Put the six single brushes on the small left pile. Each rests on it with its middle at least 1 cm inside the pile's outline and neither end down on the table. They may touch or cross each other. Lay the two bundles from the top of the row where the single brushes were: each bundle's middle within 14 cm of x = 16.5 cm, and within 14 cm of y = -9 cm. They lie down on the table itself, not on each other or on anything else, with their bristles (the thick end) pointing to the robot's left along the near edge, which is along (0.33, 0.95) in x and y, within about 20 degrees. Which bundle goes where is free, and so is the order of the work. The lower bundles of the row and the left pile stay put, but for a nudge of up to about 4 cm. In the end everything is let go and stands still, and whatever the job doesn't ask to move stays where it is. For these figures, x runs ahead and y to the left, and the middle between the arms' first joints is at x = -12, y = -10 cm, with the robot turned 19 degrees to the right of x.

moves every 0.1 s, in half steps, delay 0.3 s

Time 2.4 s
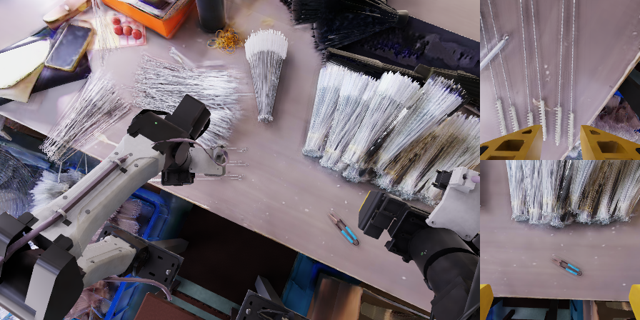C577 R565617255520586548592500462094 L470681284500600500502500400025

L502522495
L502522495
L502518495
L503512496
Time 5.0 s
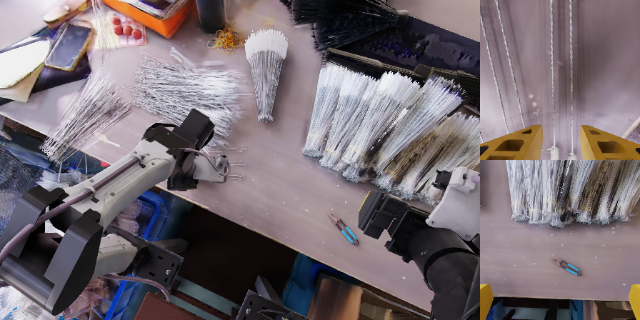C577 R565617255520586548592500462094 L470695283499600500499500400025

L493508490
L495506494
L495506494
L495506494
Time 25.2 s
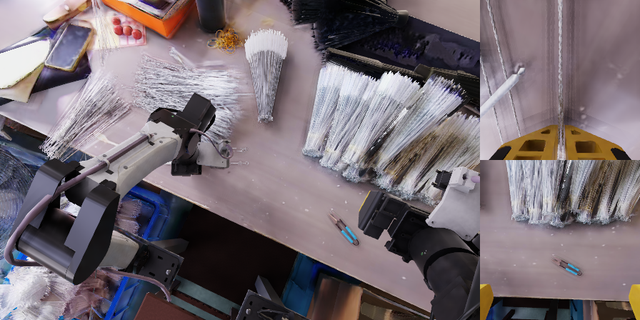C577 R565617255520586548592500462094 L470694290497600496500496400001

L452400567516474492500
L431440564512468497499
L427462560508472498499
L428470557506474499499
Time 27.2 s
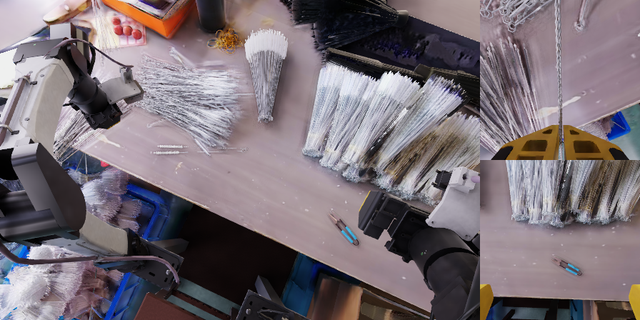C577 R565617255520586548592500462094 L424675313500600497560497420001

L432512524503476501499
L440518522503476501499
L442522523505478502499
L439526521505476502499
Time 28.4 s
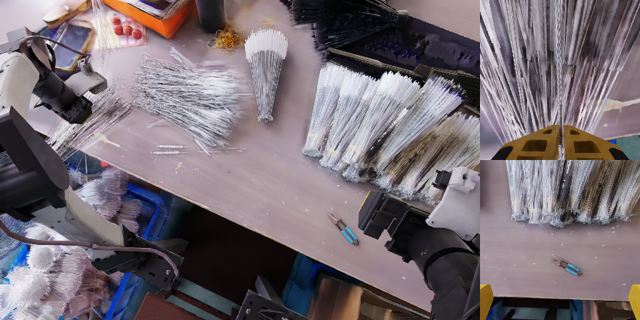C577 R565617255520586548592500462094 L404685320500600499579500439001

L492530493
L492528493
L494522492
L494516492
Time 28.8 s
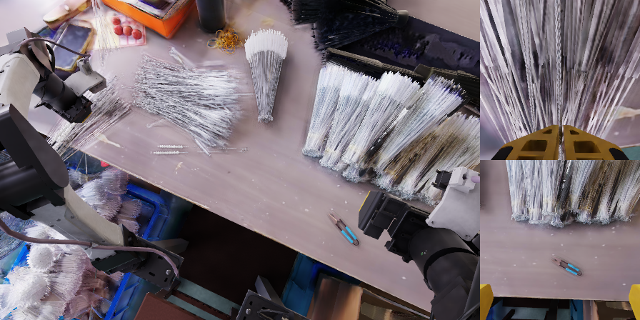C577 R565617255520586548592500462094 L403687321499600500579501439001

L492512493
L493512495
L493512495
L493512495
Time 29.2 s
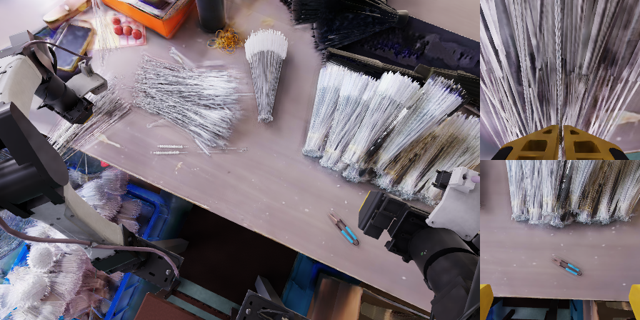C577 R565617255520586548592500462094 L403689321499600500579500439001

L493512495
L493512495
L496510495
L498506496
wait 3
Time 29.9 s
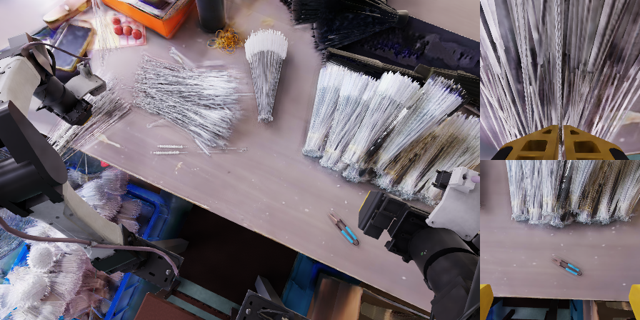C577 R565617255520586548592500462094 L402690320500600499580499440001

L502500499500500500514
L502500499500500500513
L500500500500500500509
hold
hold
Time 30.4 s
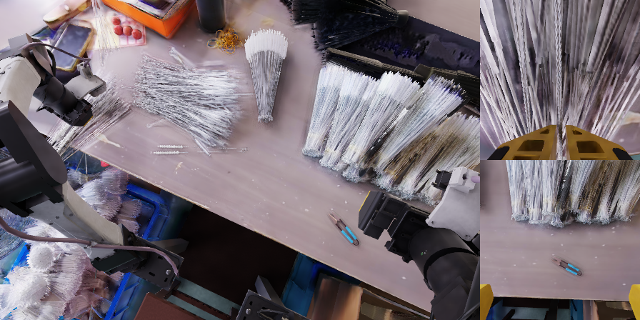C577 R565617255520586548592500462094 L402690320500600499580499440013

hold
L501474502
L501448502
L515418504503506501500
L529394515509512505500
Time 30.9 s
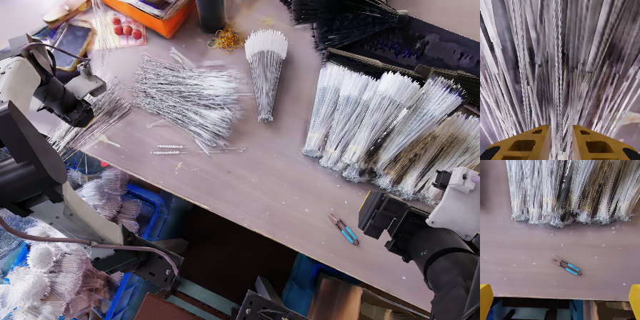C577 R565617255520586548592500462094 L402690320501600499580499440013

L553402517513522505500
L572414521517532507500
L576432515514534506500
L580448501508536503500
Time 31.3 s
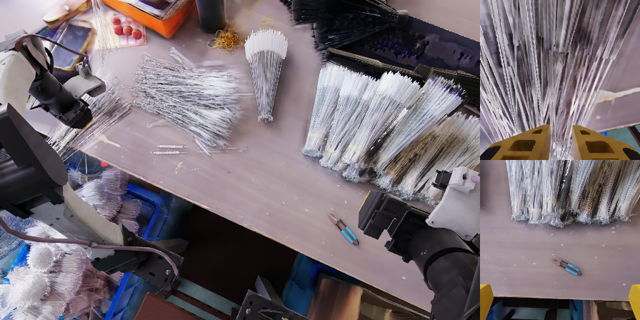C577 R565617255520586548592500462094 L408681318502600494577495437013

L583460489505536502500
L581464488505534502500
L583466484505536502506
L587468483505536502506
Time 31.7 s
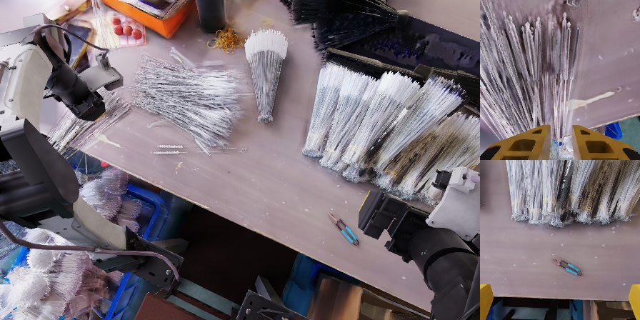C577 R565617255520586548592500462094 L419676319501600497566497425013

L582470481505534502500
L582476476505534502500
L580480473507534501500
L578482474507534501500
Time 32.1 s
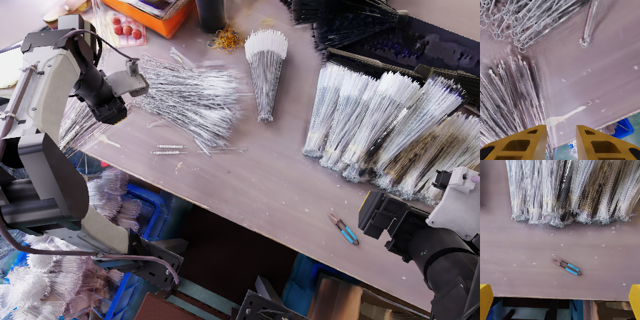C577 R565617255520586548592500462094 L432674317500600497552497414019

L578486474507534501500
L580490473507534501500
L578494469506534499500
L578496469506534499505
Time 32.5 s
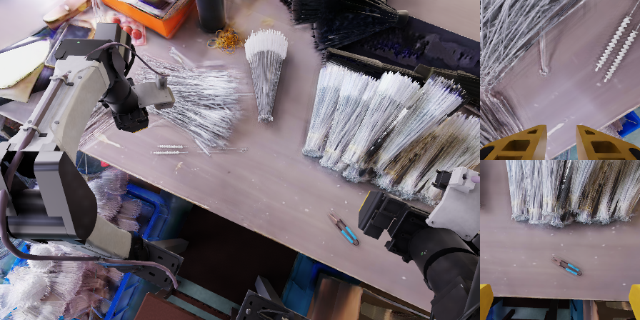C577 R565617255520586548592500462094 L445675312500600496536496407019

L577496467508534498505
L577496467508532498500
L568506472508530498500
L556512478508526498500
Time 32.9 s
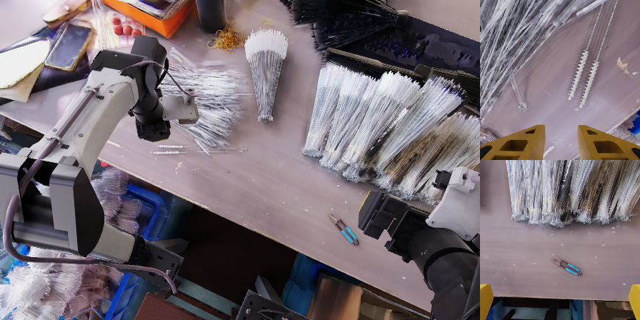C577 R565617255520586548592500462094 L458677307499600496519496402023

L543514479506520499500
L536510483504518498500
L525510488504512498500
L516512492504508498500
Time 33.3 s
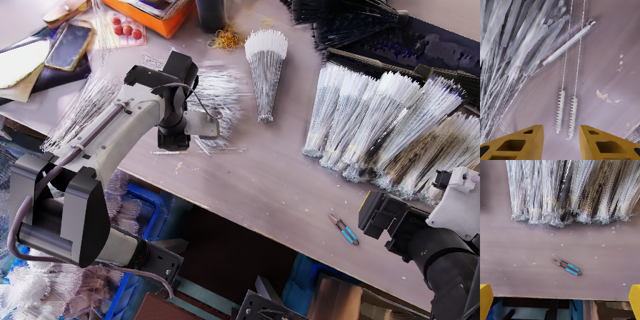C577 R565617255520586548592500462094 L468682303499600497505497400023

L510514493502506499500
L509512496
L509512496
L510516493
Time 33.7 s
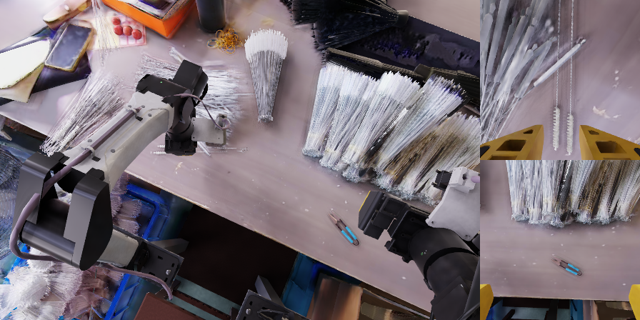C577 R565617255520586548592500462094 L470685302499600499502499400023

L510518493
L510512493
L508506494
L508500494
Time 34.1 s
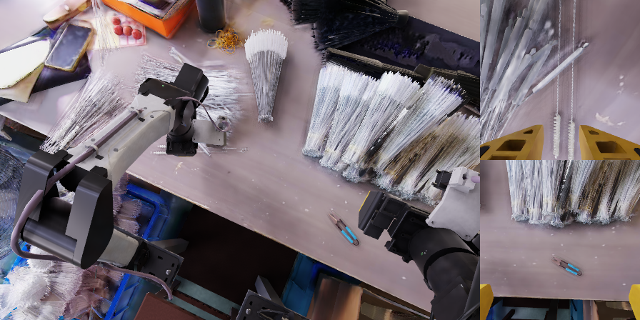C577 R565617255520586548592500462094 L470687302500600499501499400023

L509498496
L509498496
L509498496
L509498496
L509498496
L505498497
hold
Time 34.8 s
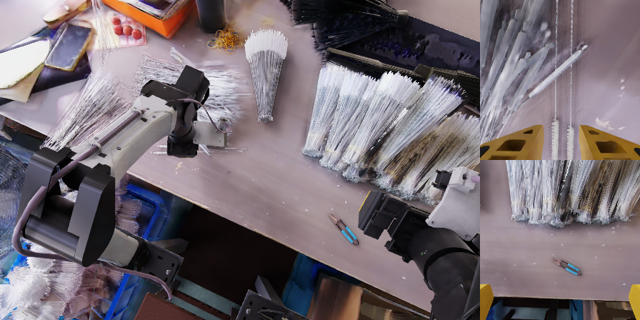C577 R565617255520586548592500462094 L470688301499600499501499400023

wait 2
L502516499
L502530499
L500530496
L497530495
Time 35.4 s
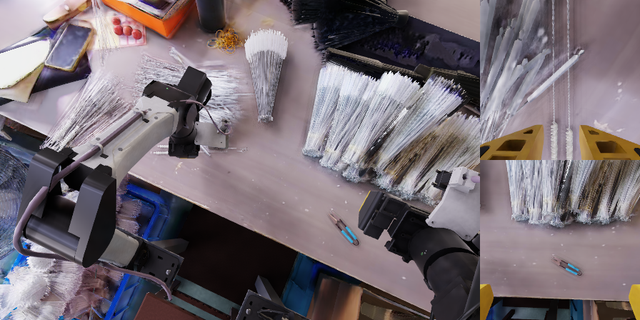C577 R565617255520586548592500462094 L471688301500600500500500400023

L498524496
L499524498
L498522496
L501520497
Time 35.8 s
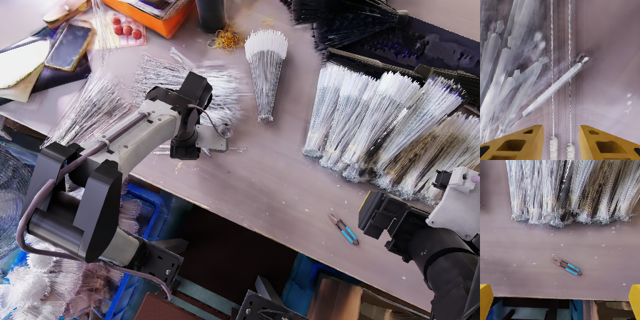C577 R565617255520586548592500462094 L471693301500600500499500400023

L497518495
L496516491497500504500
L496512491
L496510491
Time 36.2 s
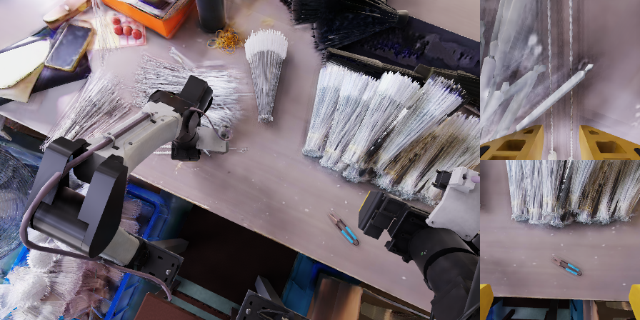C577 R565617255520586548592500462094 L471696301500600500499500400023

L496510491
L497510493
L496510491
L496510491
L496510491
L496510491
L496510491
L496510491495500503476
L496510491495500503476
L496510491495500503493
L496510491495500503493
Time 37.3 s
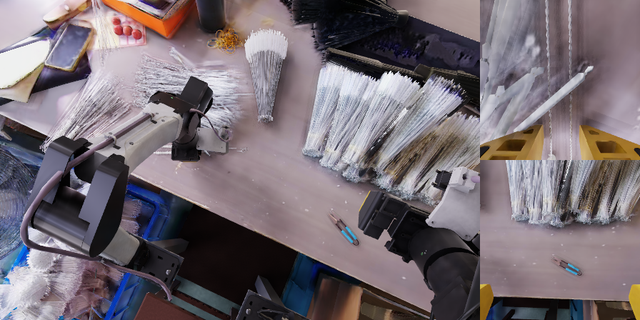C577 R565617255520586548592500462094 L471696301500600500499500400007

L496510491495500503494
L496510491
L496510491
L496510491
L496510491
L496510491
L496510491
L496510491
L496510491
L496504473
L496498455
L495472452
L496448460
L494404492
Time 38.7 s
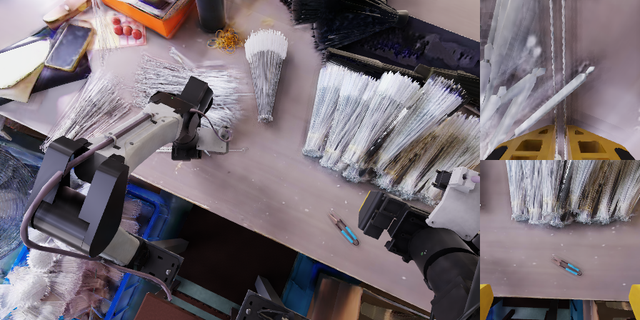C577 R565617255520586548592500462094 L471696299499600500498500400006

L494370516511498495494
L482380551517486494494
L463406567519476493494
L449436560513474496494
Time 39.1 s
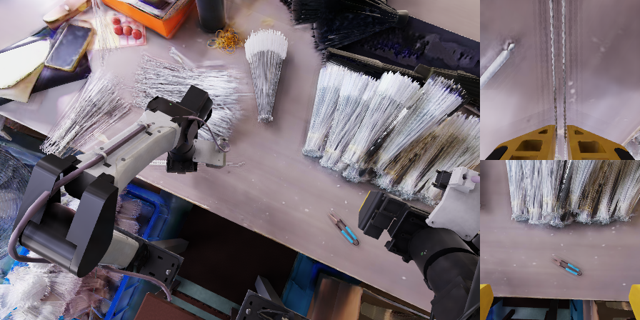C577 R565617255520586548592500462094 L469687290495599490498490401006

L438454556512474497494
L436462560512474497494
L427468561511472499495
L446474548506480499495
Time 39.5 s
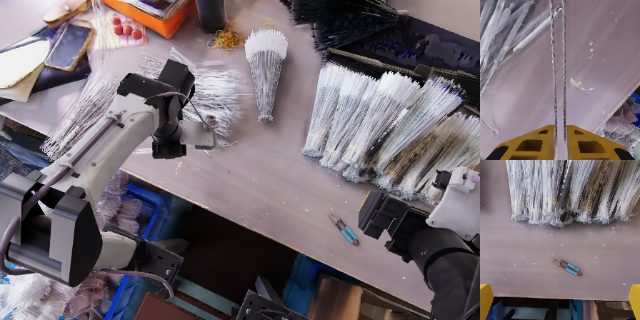C577 R565617255520586548592500462094 L462677298498600495512495401006

L442480546504480500495
L435480549504478500495
L422480555507474501495
L441480544507480501495
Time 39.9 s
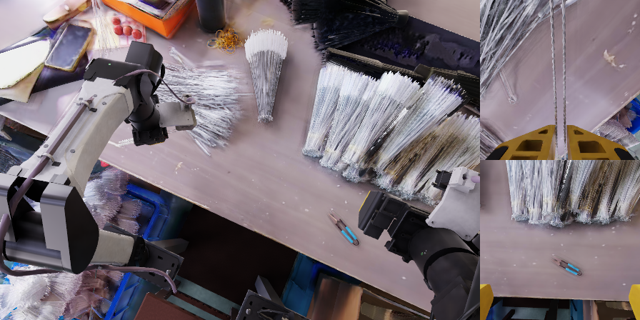C577 R565617255520586548592500462094 L452675305499600496526496403006

L439482538507480501495
L429484541505476502495
L413488544505472502495
L434488534505478502495
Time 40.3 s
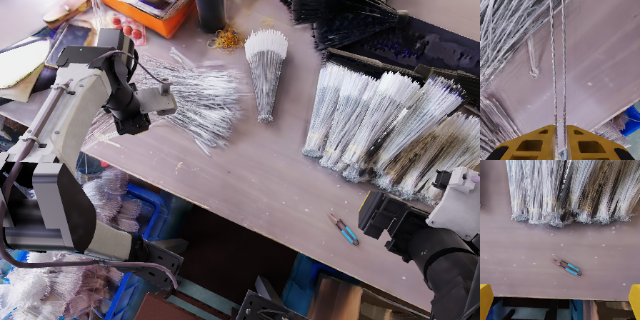C577 R565617255520586548592500462094 L442674311500600497538497408006

L434492529505478502500
L425494529505476502500
L409498533505468502500
L433494526505476502500
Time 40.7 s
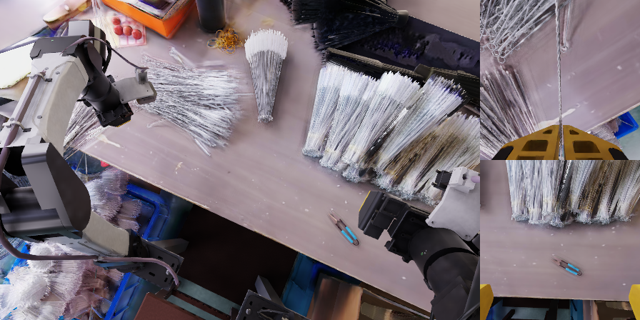C577 R565617255520586548592500462094 L431675315500600496550497414001

L433496523506476504499
L424498523508474503499
L408504522506468504499
L425502520506474504499
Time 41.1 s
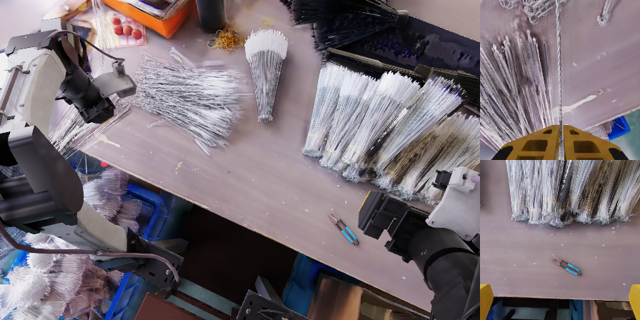C577 R565617255520586548592500462094 L421677317501600496561496421001

L433508521506474504499
L435512522509476505499
L430516520509474505499
L437512517506476504499
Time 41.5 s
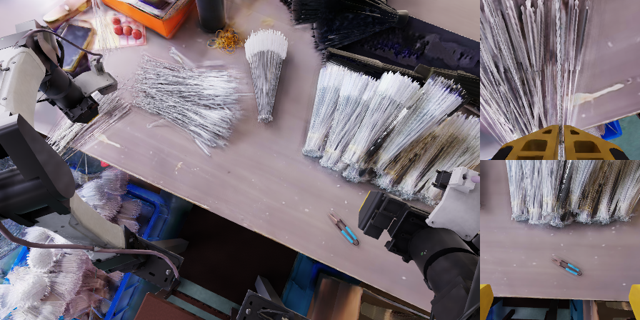C577 R565617255520586548592500462094 L410680318502600495571495430001

L454500515506482504499
L468502517506490504500
L476506516506494504499
L478510515506494504499
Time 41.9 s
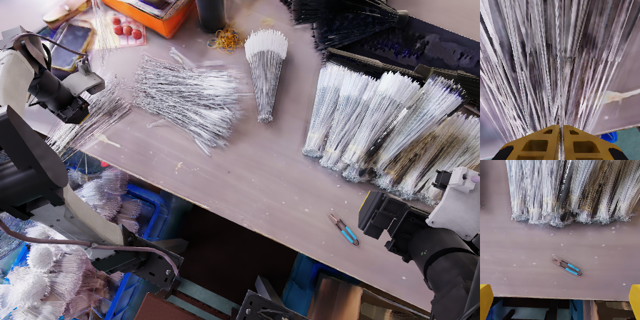C577 R565617255520586548592500462094 L402685319502600496578496438001

L480510510504494503499
L482512504503494501499
L482516500
L483516497
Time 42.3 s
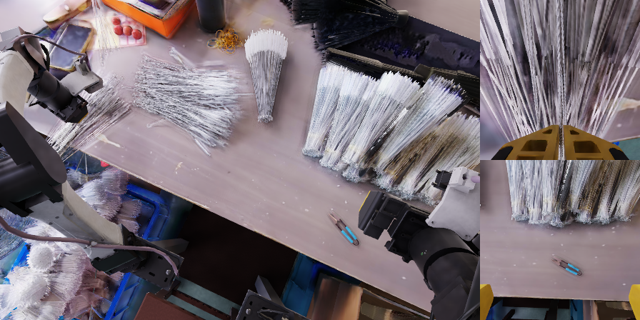C577 R565617255520586548592500462094 L401687321501600498578498438001

L487516495
L488512497
L489506496
L489504496
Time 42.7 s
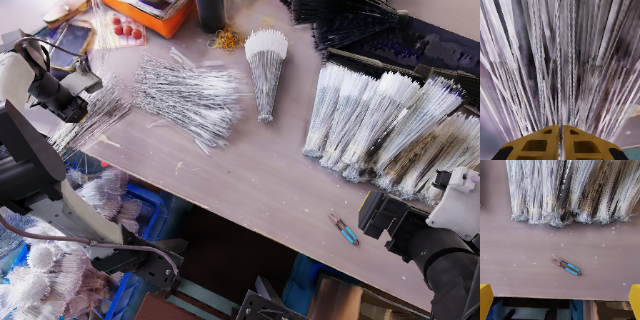C577 R565617255520586548592500462094 L400689321501600499579499439001

L489502496
L488502497
L488502497
L488502497
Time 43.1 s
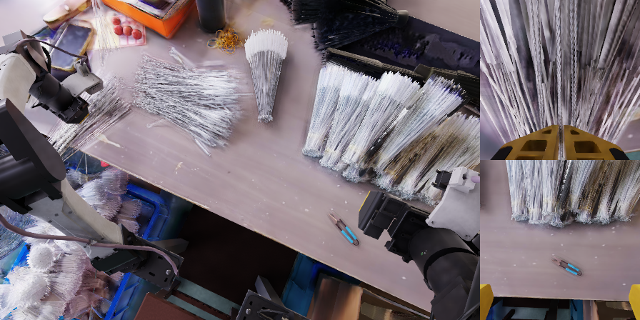C577 R565617255520586548592500462094 L400689321501600499579499439001

L488502497
L488502497
L490500498
L496500500
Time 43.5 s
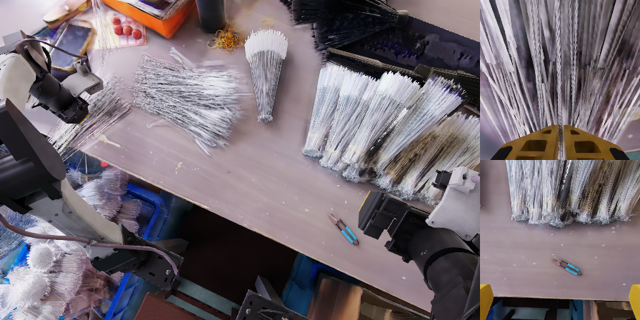C577 R565617255520586548592500462094 L400690321501600499579499439001

hold
hold
R509516522497500504500 L498500501501500502514
R519532544497500508500 L498500501501500502513
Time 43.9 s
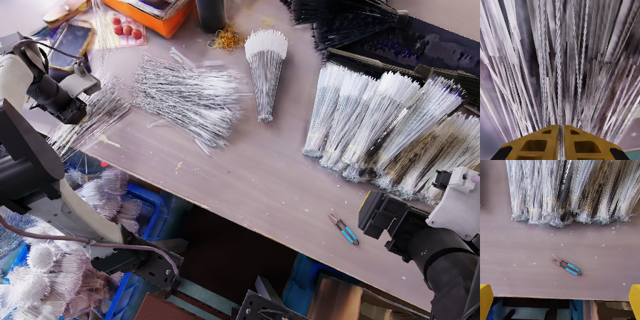C577 R565617255520586548592500462094 L399690321501600499580499440001

R529546564496500511494 L499484498498500501508
R524554568494502516494 L499468498
R519556568495502518500 L497454504
R510542553498500514500 L492452515506500504500
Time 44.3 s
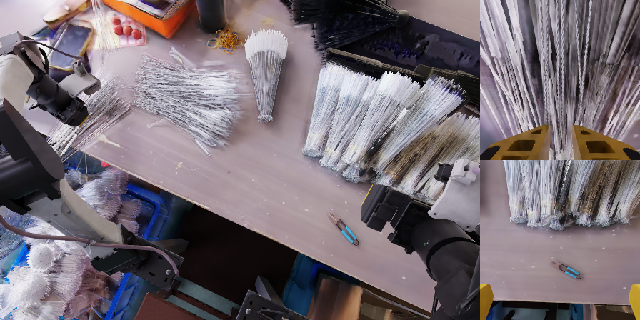C577 R569621260519587546592501462091 L399690321501600499580499440013

R511538555500500513495 L488442517509500505500
R512536563500500513495 L489432514507500505500
R518544574499502516500 L486420518510500506500
R512530563502502513500 L486430518510500506500
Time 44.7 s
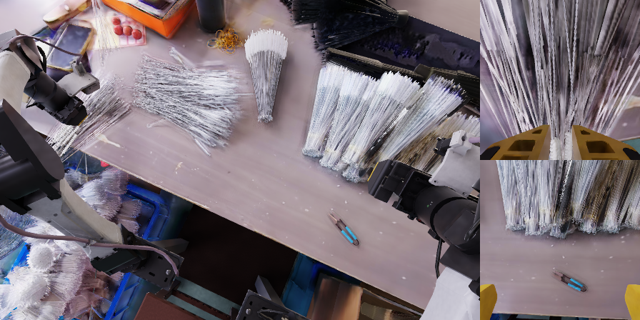C577 R573629268513589543592505461086 L399687320502600496580495440013

R512524561503502512500 L485436516515500504516
R515520568506502513500 L485438514518500500516
R520530579506502513500 L486434513521500497508
R512528563503500512500 L490436516521502499500
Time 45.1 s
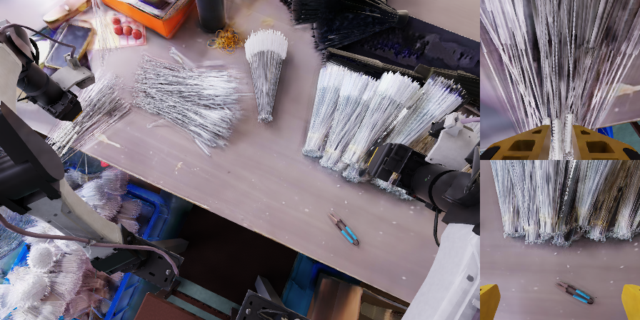C577 R576638277507592539591510459084 L399681321503600495580495440021

R506534559503500512494 L493432519523504498517
R505536562506500508494 L493430519523504498517
R507548570506500508500 L491426518525504497508
R501540553503500510500 L493432517523504498500
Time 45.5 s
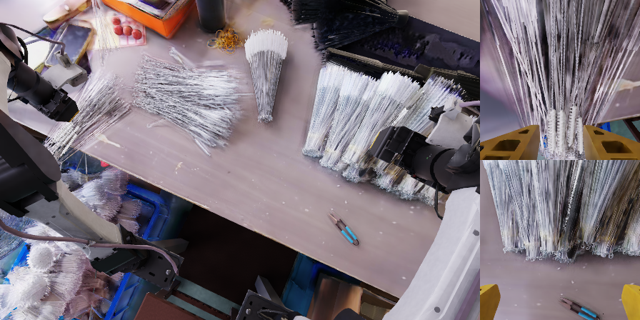C577 R580645286502593538590515458081 L397678321506600499581495442038

R497540546503502507500 L491428518525504497516
R498534543506502504500 L491426518525504497516
R494536538 L489426519525504497508
R487538519498500505500 L489422519527504496517
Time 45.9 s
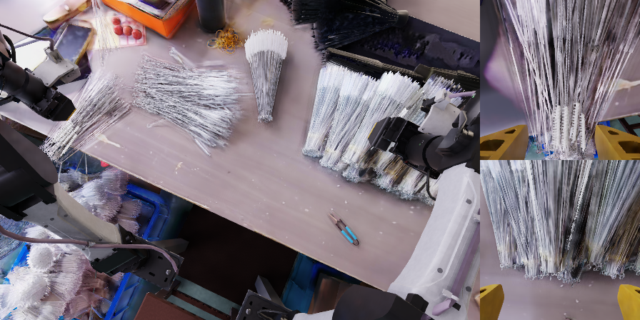C577 R582654293500593538589517458078 L396675322511599505581494442054

R485534510496500506500 L491422518527504496516
R487524504496500506500 L493424517527504496507
R489518505 L496434515523504498500
R489518505 L497438512521504499516
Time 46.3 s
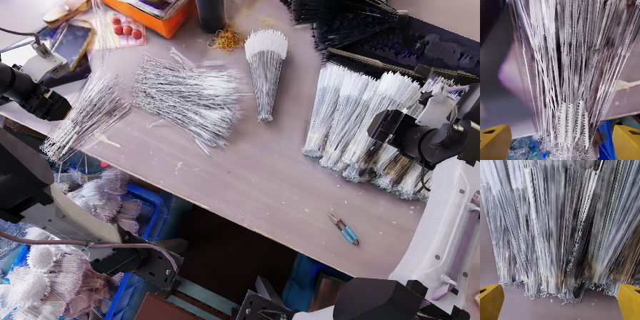C577 R582656297501591541589518458078 L393669323516598513581495442077

R489518505 L497438512520504499516
R489518505 L494436512521504501508
R489518505 L495436513522504500500
R490514503 L496438511520504499500
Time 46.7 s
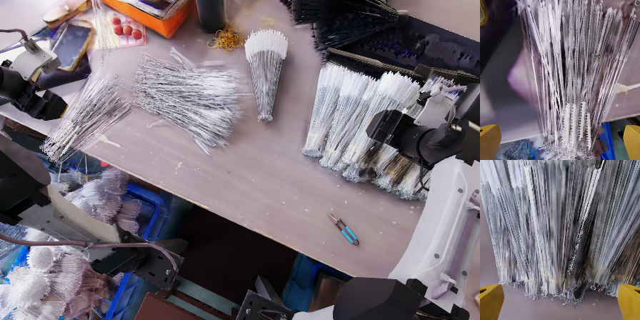C577 R582656297501591541589518458078 L393667324519597517581494442092

R492510502 L498442510518504500500
R494506501 L498450510517504503500
R494506501 L502458508513504505500
R494506501 L501458506512504506500
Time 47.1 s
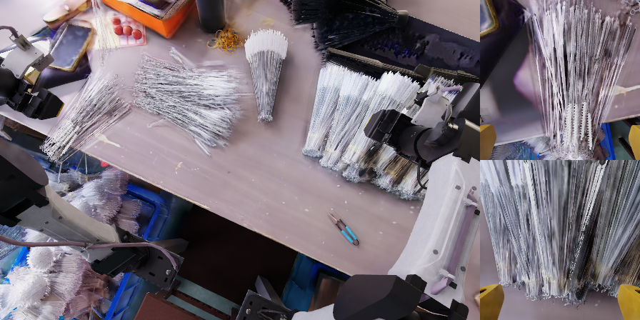C577 R582657298500592540589518458078 L392663325521595522581495442093

R494506501 L502460504511504504500
R494506501 L502460504512504506500
R496506500 L500460504512504506500
R497506499 L502460504509504505500
R498504501 L502460504509504505500
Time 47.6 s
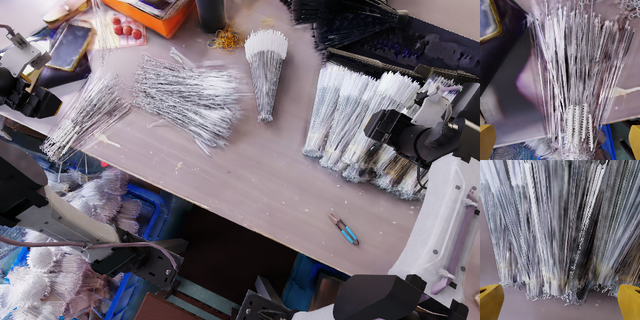C577 R581657298500592540589519458078 L392663325522595523581495442093

L498460505512502506500
L498462505512502506500
L500462504512502506500
L502462504509504505500
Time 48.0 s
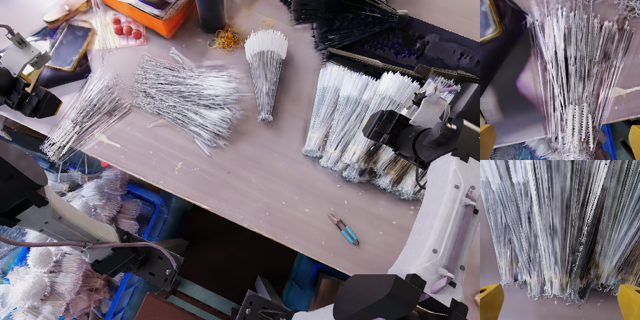C577 R581658298499592540589519458078 L392663325522595523581495442093

L502462504509504505500
L500462504510502506500
L498462505512502506500
L502462504509502505500
L502462504509502505500
L500462504510502506500
L500462504512502506500
L502462504509502505500
L502462504509502505500
L502462504509502505500
L500462504510502506500
L500462504512502506500
L500462504510502506500
R503520512500502500500 L501462502509502505500
R506538522500506500500 L501462502509502505500
R506556526498506501500 L502462504509502505500
R504560522496508502500 L500462504510502506500
R505554520496506500500 L500462504512502506500
R506548517497506499500 L500462504510502506500
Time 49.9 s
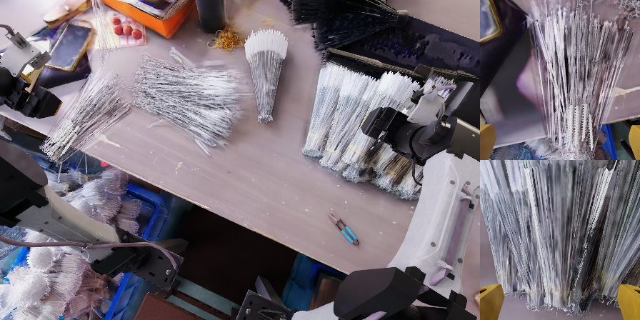C577 R581663302499591541588520458078 L392663325522595523581495442093

R506532508 L502462504509502505500
R506528504 L502462504509502505500
R507526505 L502462504509502505500
R508526507 L500462504510502506500
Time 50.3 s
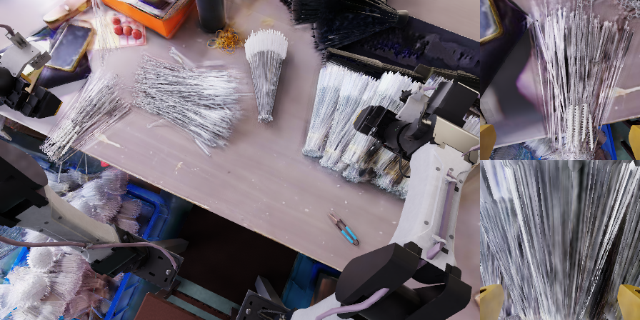C577 R581672306499591541587521456078 L392663325522595523581495442093

R505524502 L500462504512502506500
R507520501 L500462504510502506500
R508516503 L501462502509502505500
R508516503 L502462504509502505500
